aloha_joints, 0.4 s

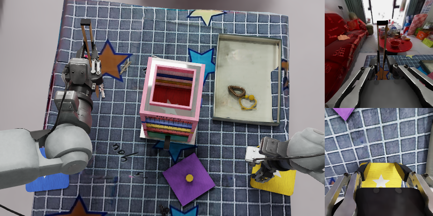R joints -5 15 -68 112 21 -36 -35, 289 -268 13, 3 16 -99, 98 -18 0, 70. L joints -18 -28 85 -128 -83 -17 -66, 531 204 278, 92 1 -38, 2 -100 1, 23. Camera 137 3 1155, 27 1 -96, 4 -100 0
[-0.313, -0.496, 1.486, -2.240, -1.449, -0.295, -1.159, 0.23, -0.091, 0.268, -1.187, 1.947, 0.374, -0.628, -0.617, 0.69]

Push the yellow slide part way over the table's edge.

[-0.249, -0.506, 1.475, -2.179, -1.361, -0.333, -1.130, 0.00, -0.093, 0.266, -1.189, 1.938, 0.370, -0.633, -0.613, 0.70]
